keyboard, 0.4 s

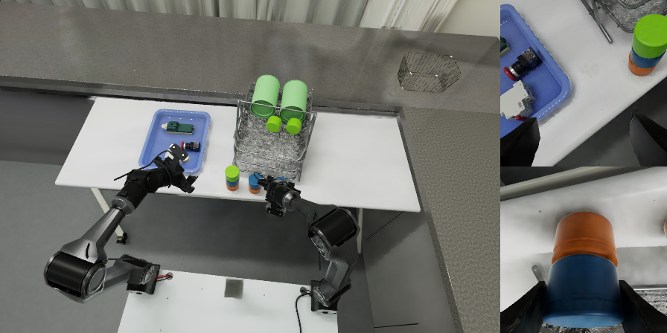R 136 943 493, 18 82 55, -95 0 32, 51. L -198 808 469, 30 77 57, 76 17 -62, 74. Camera 1011, 2 85 52, 100 -2 0

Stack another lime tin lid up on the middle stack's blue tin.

R> a1 r1 s3 z23
